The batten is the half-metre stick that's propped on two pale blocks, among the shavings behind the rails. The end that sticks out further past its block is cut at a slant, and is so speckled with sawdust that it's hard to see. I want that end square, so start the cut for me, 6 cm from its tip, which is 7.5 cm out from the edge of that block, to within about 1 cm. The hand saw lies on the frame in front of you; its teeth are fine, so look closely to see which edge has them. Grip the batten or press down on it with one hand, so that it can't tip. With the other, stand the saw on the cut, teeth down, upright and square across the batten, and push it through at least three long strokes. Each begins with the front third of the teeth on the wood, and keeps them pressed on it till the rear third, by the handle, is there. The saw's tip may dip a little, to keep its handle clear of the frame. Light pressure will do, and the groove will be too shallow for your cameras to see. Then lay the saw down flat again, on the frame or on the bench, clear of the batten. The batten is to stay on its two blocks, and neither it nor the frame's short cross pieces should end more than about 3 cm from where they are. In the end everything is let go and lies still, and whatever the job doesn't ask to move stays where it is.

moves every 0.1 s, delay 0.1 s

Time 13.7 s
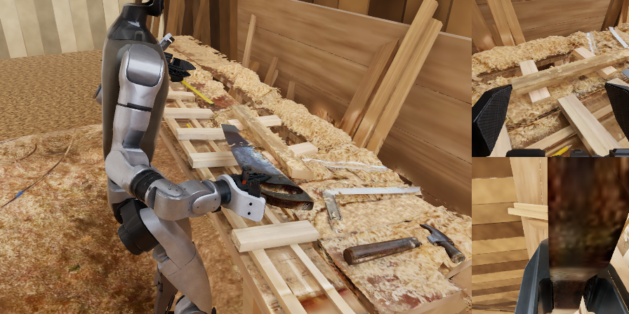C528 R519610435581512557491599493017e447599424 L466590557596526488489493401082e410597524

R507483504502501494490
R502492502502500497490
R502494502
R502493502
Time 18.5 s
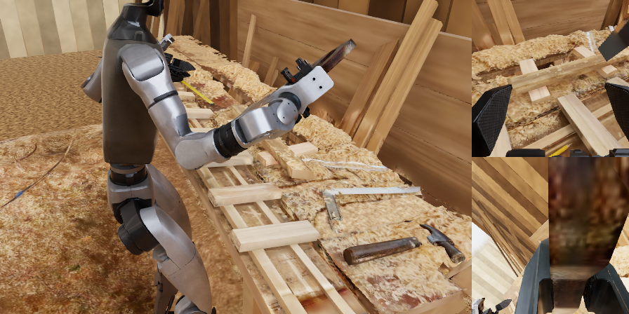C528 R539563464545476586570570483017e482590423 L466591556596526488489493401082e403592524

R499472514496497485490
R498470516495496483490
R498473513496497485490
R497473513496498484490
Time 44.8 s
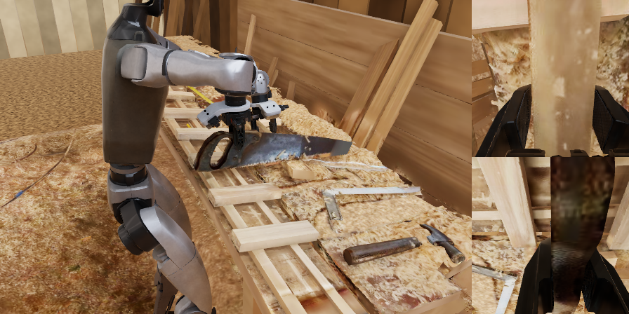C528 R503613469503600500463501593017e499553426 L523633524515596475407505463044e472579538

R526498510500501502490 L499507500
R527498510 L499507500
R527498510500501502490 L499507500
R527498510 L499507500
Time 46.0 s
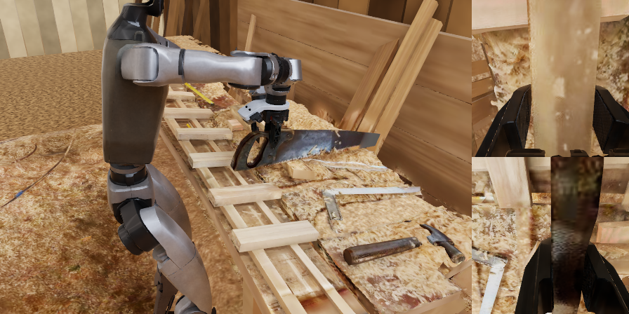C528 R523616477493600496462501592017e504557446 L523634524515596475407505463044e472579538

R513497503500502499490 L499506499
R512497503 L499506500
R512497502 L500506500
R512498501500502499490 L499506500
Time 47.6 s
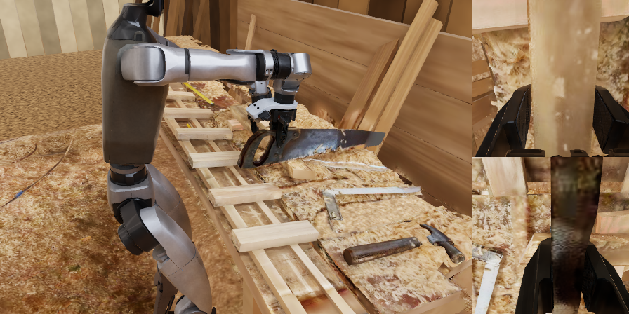C528 R528616478492600497463499593017e502558453 L523634524515596475407505463044e472579538

R460493494504499490490 L500506500
R451495502507496489490 L499506500
R458497504509497486490 L499506500
R467498500509498482490 L499506500
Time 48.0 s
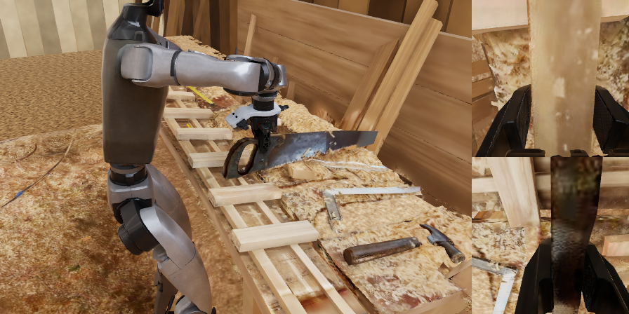C528 R515617471500600498465502594017e502556433 L523634524515596475407505463044e472579538

R481500503508499486490e491509479 L499506500
R493502506507499490490e495511490 L499506500
R506497508507500486490 L499506500
R511494507507500481490 L499506500
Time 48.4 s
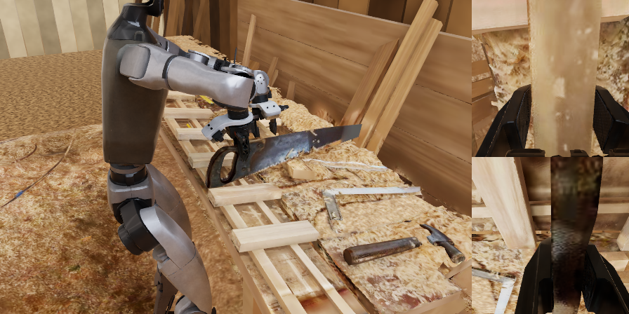C528 R505620470511599503464501593017e499559425 L523634524515596475407505463044e472579538

R511493507509500480490 L499506500
R511493506509500479490 L499506500
R511492506509500479490 L499506500
R510492506509500479490 L499506500
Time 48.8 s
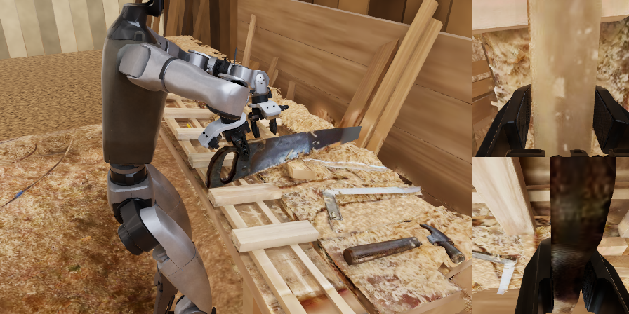C528 R507620470532594511464502593017e497561421 L523634524515596475407505463044e472579538

R502480502505500490490 L499506500
R494468499501500500490 L499506500
R488467497497500510490 L499506500
R484474498496500515490 L499506500
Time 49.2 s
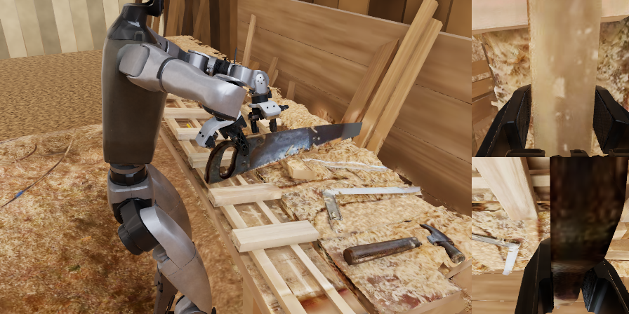C528 R506614469537592512464502593017e495560420 L523634524515596475407505463044e472579538

R481480495495500518490 L499506500
R481481493494501518490 L499506500
R478482492496501513490 L499506500
R477485493498500508490 L499506500
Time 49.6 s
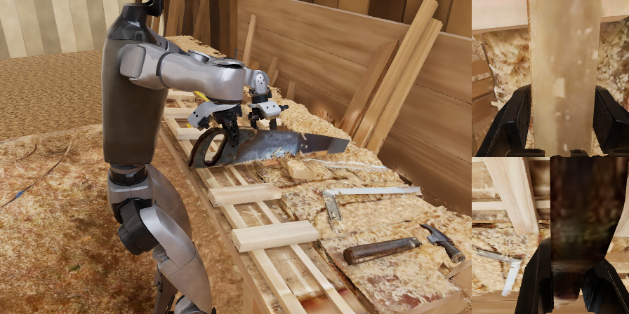C528 R498608467514599504464501593017e495553419 L523634524515596475407505463044e472579538

R478487494499500504490 L499506500
R482489496500500503490 L499506500
R486491497 L499506500
R491494498 L499506500
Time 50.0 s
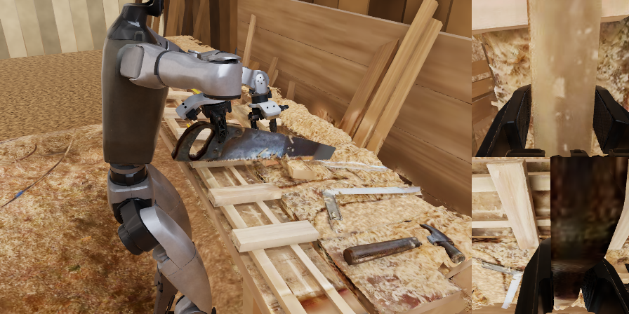C528 R491605464508600503464500593017e494551418 L523634524515596475407505463044e472579538

R495498499 L499506500
R499501500 L499506500
R500503500e501495502 L499506500
R501504500e501495502 L499506500
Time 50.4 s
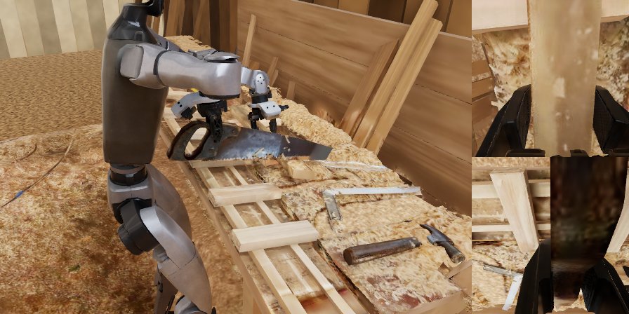C528 R489605464509600503464500593017e494551418 L523634524515596475407505463044e472579538

R501505500 L499506500
R500507500 L499506500
R500507500 L499506500
R500507500 L499506500
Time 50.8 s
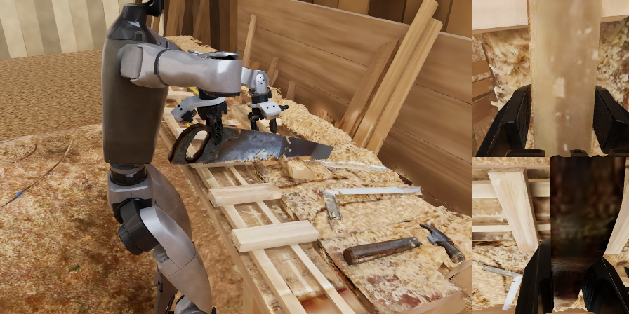C528 R490607464509600503464501593017e494551418 L523634524515596475407505463044e472579538

R500506499 L499506500
R500504499 L499506500
L499506500
L499506500
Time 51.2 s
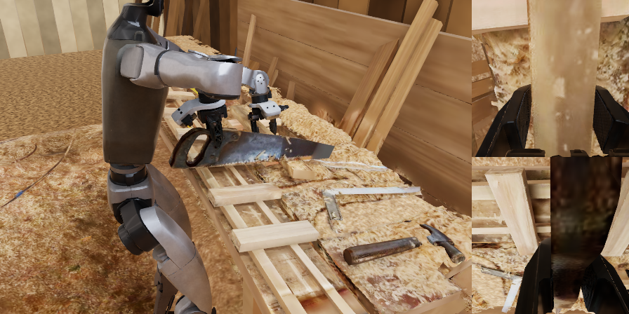C528 R490608464509600503464500593017e495551418 L523634524515596475407505463044e472579538

L499506500
L499506500
L499506500
L499506500
L499506500
R506502502499500501490 L499506500
R511505503 L499506500
R518505506499500502490 L499506500
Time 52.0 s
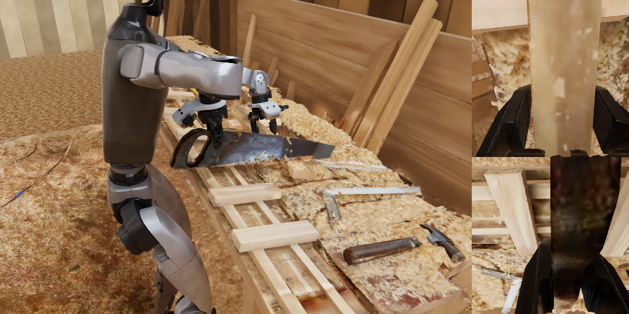C528 R491609464509600503464501593017e495552419 L523634524515596475407505463044e472579538

R521503507 L499506500
R524501509499500502490 L499506500
R524500510500500502490 L499506500
R525500510500500502490 L499506500
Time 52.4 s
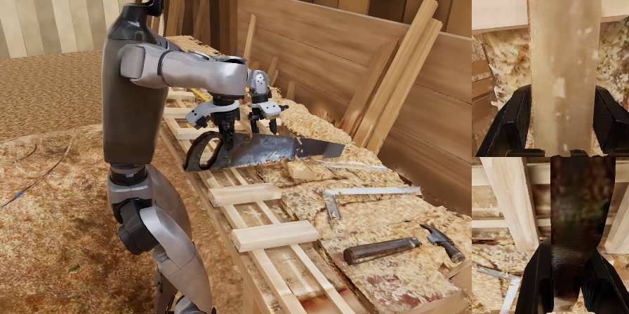C528 R498611467506600501464501593017e497553422 L523634524515596475407505463044e472579538

R525500510500500502490 L499506500
R526499510500500502490 L499506500
R526498511500501502490 L499506500
R526498511500501502490 L499506500
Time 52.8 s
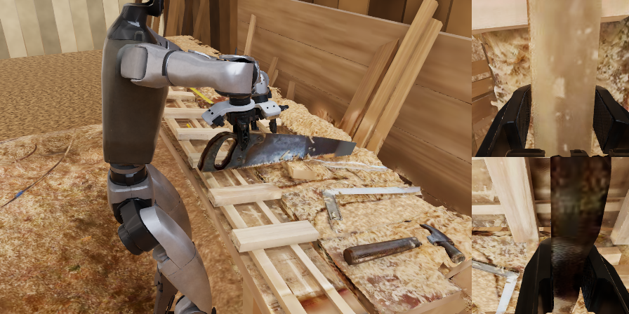C528 R506612469503600499463502593017e499553426 L523634524515596475407505463044e472579538

R526498511500501502490 L499506500
R526498510 L499506500
R527498510501501502490 L499506500
R527497511 L499506500
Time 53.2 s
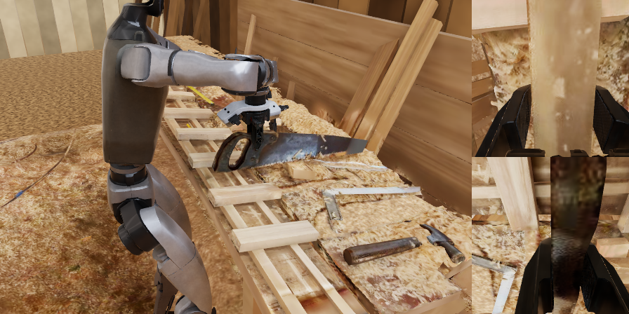C528 R514614472499600497463502593017e502555433 L523634524515596475407505463044e472579538

R527497511501501502490 L499506500
R519496508 L499506500
R518496507501501501490 L499506500
R517497507 L499506500
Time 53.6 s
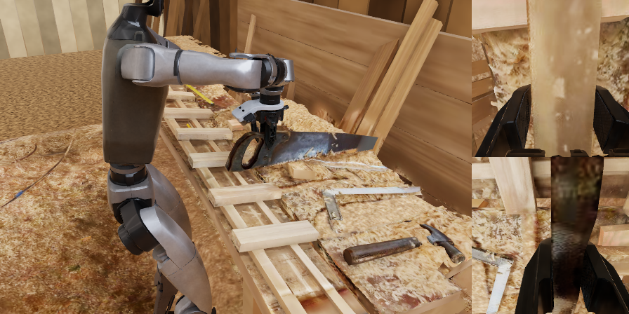C528 R521614474496600497462502593017e504556440 L523634524515596475407505463044e472579538

R518498507500502500490 L499506500
R513497504 L499505500
R512497503501501500490 L500505500
R511497503 L499505500
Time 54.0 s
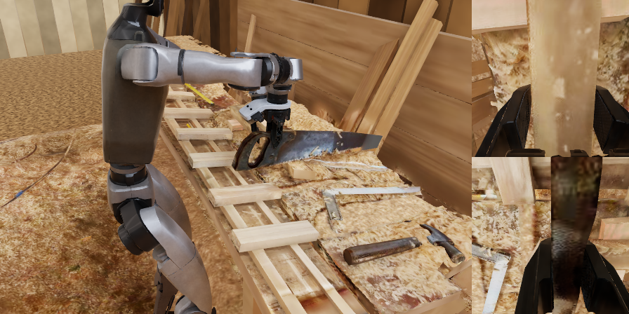C528 R524615476494600497463501593017e504557445 L523634524515596475407505463044e472579538

R512498504500501500490 L499505501
R511498503 L499505500
R511498503 L499506500
R510498502 L499505501
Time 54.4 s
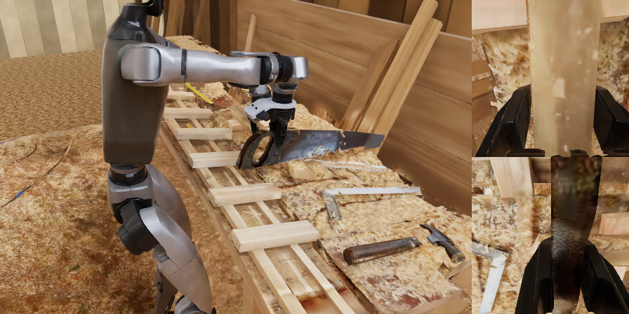C528 R527615477493600497462500592017e504558452 L523634524515596475407505463044e472579538

R510498502 L499505500
R508498501 L499506500503501501490
R506498499 L499506501
R505498499 L500505500
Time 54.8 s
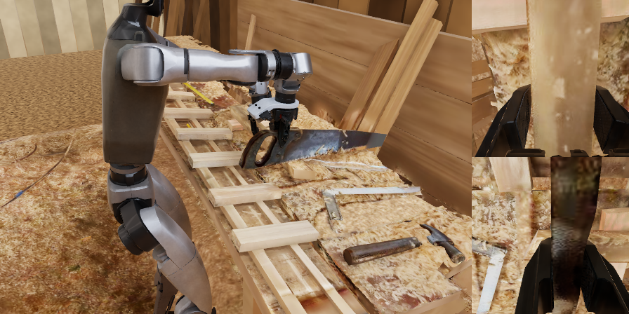C528 R528615478492600497462499593017e503558457 L523634524515596475407505463044e472579538

R504498499 L500505500
R504498500 L499505500
R504497500 L499505500
R505498500 L500505500
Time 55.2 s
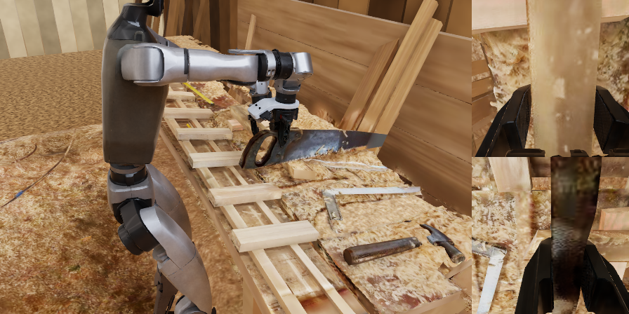C528 R528615478492600498462499593017e503558457 L523634524515596475407505463044e472579538

R504498499 L500505500
R491494495500501495490 L499505501
R477491491502501493490e504490431 L500505500
R473491498503500495490 L500505500
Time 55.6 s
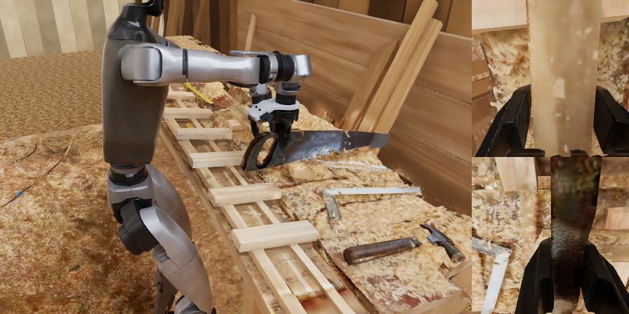C528 R528615471498600494467505594017e504558448 L523634524515596475407505463044e472579538

R465492512507496493490 L499505500
R469494507509498487490 L499505500
R479494502507499488490 L499505500
R479495505507498486490 L499505500
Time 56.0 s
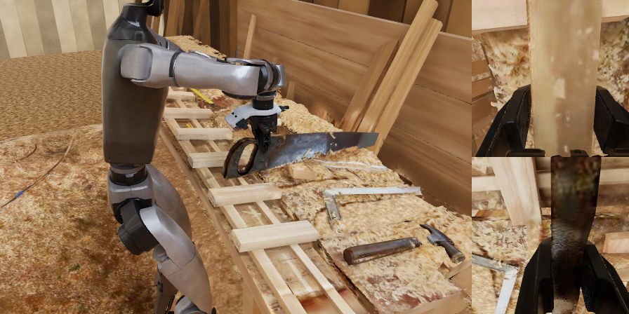C528 R516616471502600498465502594017e502557432 L523634524515596475407505463044e472579538

R477497504508499485490 L499505501
R483496501507499487490 L499505501
R494497507506498490490 L499505500
R503500508505499492490 L499505500
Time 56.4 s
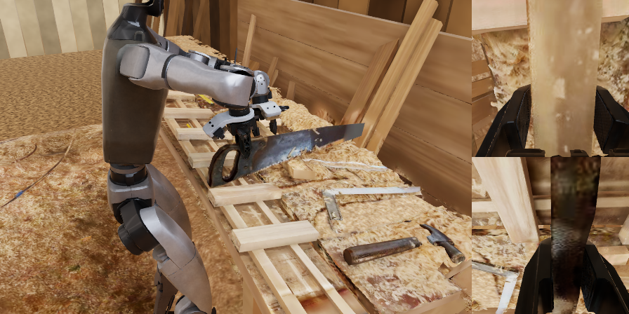C528 R506618469512599503464502593017e499558424 L523634524515596476407505463044e472579538

R505500506506500489490 L499505501
R506497506507499485490 L499505501
R506496506508499483490 L499505500
R506495507508499483490 L499505500
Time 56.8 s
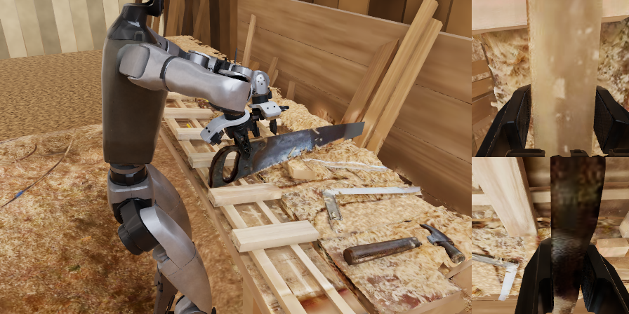C528 R507619470526596508465502594017e497561422 L523634524515596476407505463044e472579538

R506494506508499483490 L499505500
R506494506508499482490 L499505500
R499481503504499492490 L499505500
R491469500500499502490 L499505500
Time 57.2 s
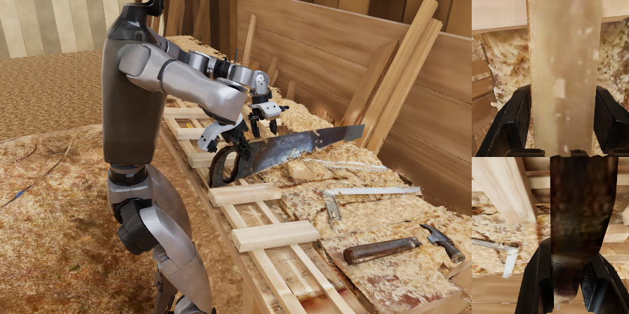C528 R508618470541590514465502594017e496562420 L523634524515596476407505463044e472579538

R486468498497499511490e500478498 L499505501
R484475499496499515490e501481500 L499505500
R483480497495499517490 L499505500
R484479495495499517490 L499505501
